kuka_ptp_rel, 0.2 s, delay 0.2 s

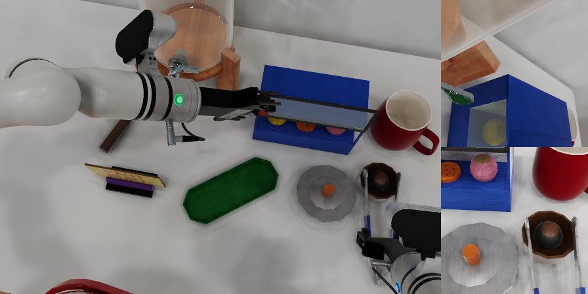R joints -8 92 -131 -113 -177 -57 230, 292 -272 34, 52 -1 -85, 1 -100 2, 50. L joints -53 -90 142 73 77 21 -211, 433 -51 169, 33 -74 -58, -4 -63 78, 15. Camera 115 -27 754, 39 5 -92, 12 -99 0

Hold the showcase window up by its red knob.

R: PTP_REL {A1 0.24, A2 -0.12, A3 -0.09, A4 -0.05, A5 0.06, A6 -0.27, A7 -0.33}
R: GRIP(43.0)
L: GRIP(6.8)
